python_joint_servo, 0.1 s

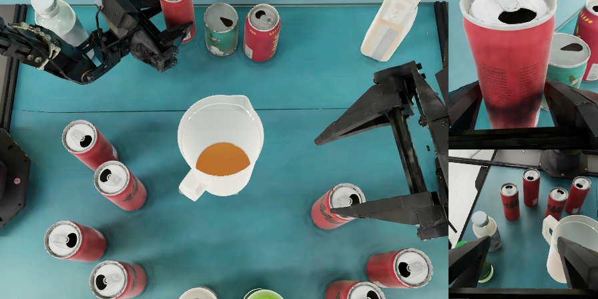R joints 11 -30 21 0 39 0, -67 -95 390, -14 86 -50, 99 17 0, 64. L joints 40 21 47 0 -55 0, 307 99 90, 63 -74 -23, -76 -65 0, 54. Camera -165 6 807, 28 1 -96, 0 -100 -1
right.servo_j([0.193, -0.529, 0.361, -0.005, 0.688, 0.006])
right.gripper.move(0.064)
left.servo_j([0.700, 0.361, 0.820, 0.004, -0.955, -0.006])
left.gripper.move(0.054)

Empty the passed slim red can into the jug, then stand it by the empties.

right.gripper.move(0.065)
left.servo_j([0.701, 0.399, 0.835, 0.006, -0.990, -0.009])
left.gripper.move(0.043)
